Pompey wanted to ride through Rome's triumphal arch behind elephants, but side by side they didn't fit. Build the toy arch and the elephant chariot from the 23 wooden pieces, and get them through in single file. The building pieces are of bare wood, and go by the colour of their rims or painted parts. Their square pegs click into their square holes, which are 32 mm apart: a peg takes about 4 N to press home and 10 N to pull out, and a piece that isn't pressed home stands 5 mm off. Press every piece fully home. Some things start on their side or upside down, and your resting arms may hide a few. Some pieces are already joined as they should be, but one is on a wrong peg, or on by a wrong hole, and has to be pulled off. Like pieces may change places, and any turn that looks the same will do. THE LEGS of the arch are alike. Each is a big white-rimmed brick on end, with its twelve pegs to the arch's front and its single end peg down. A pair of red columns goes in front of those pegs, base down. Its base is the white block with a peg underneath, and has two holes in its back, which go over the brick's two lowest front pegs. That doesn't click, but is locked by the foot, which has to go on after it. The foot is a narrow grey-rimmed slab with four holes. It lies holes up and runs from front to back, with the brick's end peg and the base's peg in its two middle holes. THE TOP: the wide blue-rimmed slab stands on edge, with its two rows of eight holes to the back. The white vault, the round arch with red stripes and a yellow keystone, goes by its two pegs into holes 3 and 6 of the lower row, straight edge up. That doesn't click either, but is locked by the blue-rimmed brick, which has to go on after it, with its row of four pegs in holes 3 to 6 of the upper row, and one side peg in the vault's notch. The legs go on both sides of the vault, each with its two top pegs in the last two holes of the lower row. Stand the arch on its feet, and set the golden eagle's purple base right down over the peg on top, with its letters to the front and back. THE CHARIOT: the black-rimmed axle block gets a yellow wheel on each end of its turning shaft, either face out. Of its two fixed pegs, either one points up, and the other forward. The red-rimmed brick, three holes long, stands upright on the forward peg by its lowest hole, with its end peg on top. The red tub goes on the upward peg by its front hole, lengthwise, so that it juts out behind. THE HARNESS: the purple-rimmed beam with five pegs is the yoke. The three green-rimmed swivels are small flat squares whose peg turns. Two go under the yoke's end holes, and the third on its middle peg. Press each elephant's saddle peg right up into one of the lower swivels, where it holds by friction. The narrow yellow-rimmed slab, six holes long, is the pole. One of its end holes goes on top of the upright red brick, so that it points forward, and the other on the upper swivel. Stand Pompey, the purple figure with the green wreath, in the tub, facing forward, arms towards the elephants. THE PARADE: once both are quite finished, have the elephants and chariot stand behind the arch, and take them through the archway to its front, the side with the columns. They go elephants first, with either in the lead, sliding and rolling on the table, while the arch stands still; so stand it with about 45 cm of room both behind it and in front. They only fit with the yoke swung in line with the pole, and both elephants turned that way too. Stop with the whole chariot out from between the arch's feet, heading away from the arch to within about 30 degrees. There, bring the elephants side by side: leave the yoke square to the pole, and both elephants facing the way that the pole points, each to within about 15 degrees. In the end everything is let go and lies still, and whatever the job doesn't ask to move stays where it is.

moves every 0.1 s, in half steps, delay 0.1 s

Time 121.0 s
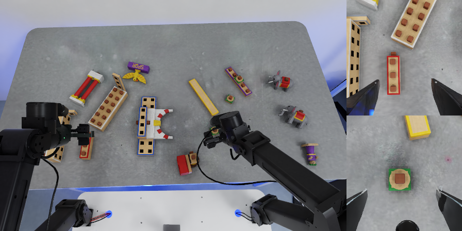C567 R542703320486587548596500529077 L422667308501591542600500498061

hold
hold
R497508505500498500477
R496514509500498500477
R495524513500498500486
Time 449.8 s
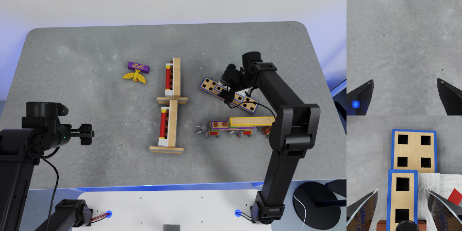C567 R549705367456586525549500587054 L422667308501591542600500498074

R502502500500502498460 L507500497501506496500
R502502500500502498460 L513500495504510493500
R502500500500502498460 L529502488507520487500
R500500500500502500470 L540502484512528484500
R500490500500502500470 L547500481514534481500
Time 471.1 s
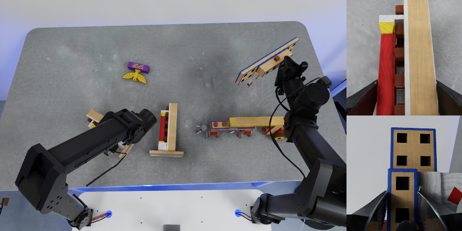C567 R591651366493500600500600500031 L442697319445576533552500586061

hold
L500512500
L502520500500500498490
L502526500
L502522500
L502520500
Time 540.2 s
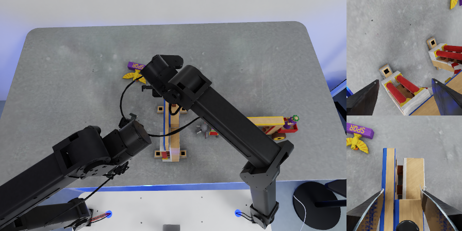C567 R497654343496580560600504500041 L468655297505589546538456581062

R508518500495502493500 L496512509501458478500
R509518498495502493500 L498512510501458478500
R508518500495502493500 L498514510501458478500
R508518500495500493500 L498514510501458478500
R509518498495500493500 L498514508501460478500
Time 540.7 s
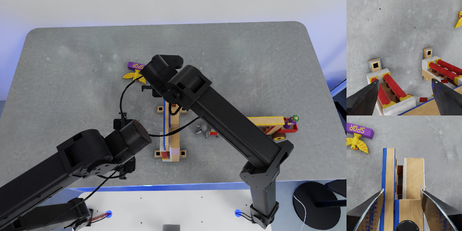C567 R497654343497580560600504500041 L468658299505589546503454589062

R508518500495502495500 L499508506501472484500
R508520500495502493500 L497508505501472486500
R508520500495502493500 L496510507501468484500
R508518500495502493500 L496508507501474488500
R508518500495502493500 L497504505502486492500
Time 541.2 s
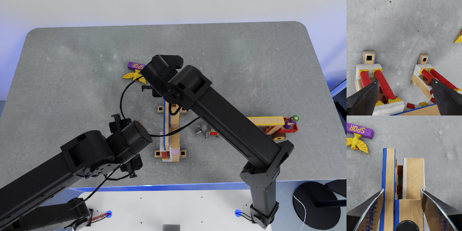C567 R497654343496580560600504500041 L469661300505588547476456586062

R509518498495502493500 L495500503
R509518498495502493500 L496500501
R508518500495500493500 L496500501
R508518500495500493500 L496500501
R508520500495502493500
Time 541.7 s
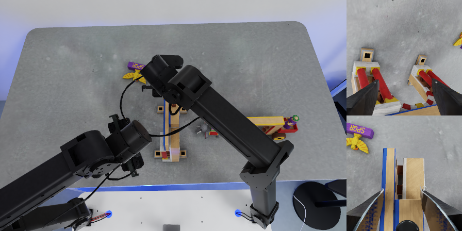C567 R497654343496580560600504500041 L469661300506588547471457585062

R508520500495502493500
R508520500495502493500
R508520500495502493500
R508520500495502493500
R508518500495502493500
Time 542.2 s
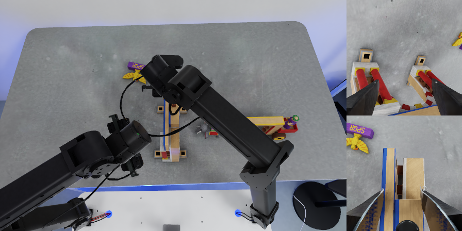C567 R497654343496580560600504500041 L468661300505588548471456585062

R508518500495502493500
R509518498495500493500
R509518498495500493531
R508520500495502495531
R506520499495502495519
R501518496493500496500
R499518496493498496500
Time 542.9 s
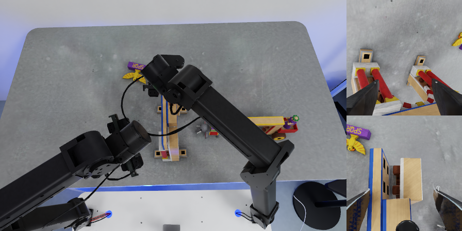C567 R498654343498580560600503499071 L468661300505588548471456585062

R499518496495498497500
R499518496495500497500
R499518496495500497500
R499518496495498497500
R499518496495498497500
R499520496495498497500
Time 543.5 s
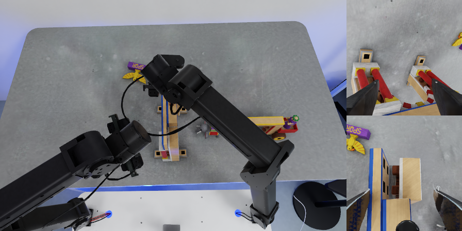C567 R499654343498580560600503499071 L468661300505588548471456585062

R499518496493498496500
R499518496493500496500
R499518496495500497500
R499518496495500497500
R499518496495498497500
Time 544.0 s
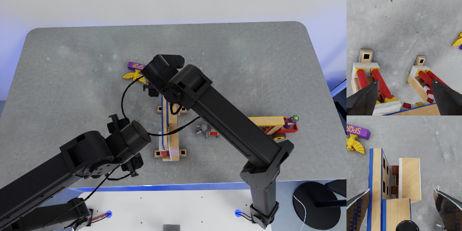C567 R499654343498580560600503499071 L468661300505588548471456585062

R499518496495498497500
R499518496495498497500
R497518495495498497500
R497520495493498496500
R498524500491498496500
R499528504489500496500
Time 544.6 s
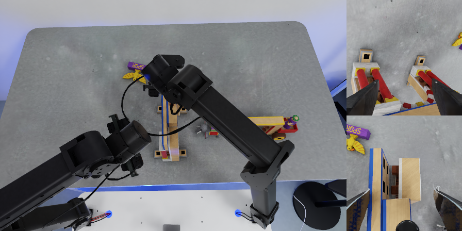C567 R499654343498580560600503499071 L468661300505588548471456585062

R501542515482500496500
R502552519478498495500
R505552513481498494500
R509560506478498487500
R507568497474496486500
